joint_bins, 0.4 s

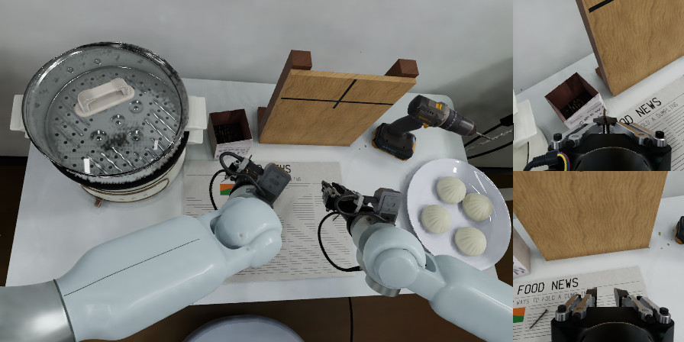R joints -24 49 -37 104 95 -11 64, 539 -137 103, 66 0 -75, -13 -99 -11, 27. L joints -7 -53 69 -98 -92 27 -47, 582 59 138, 65 -16 -74, -46 -86 -22, 5. Camera 304 196 864, 33 -20 -92, -7 -98 18

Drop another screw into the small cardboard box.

116 127 130 128 132 146 146 82 123 109 124 154 103 125 104 0
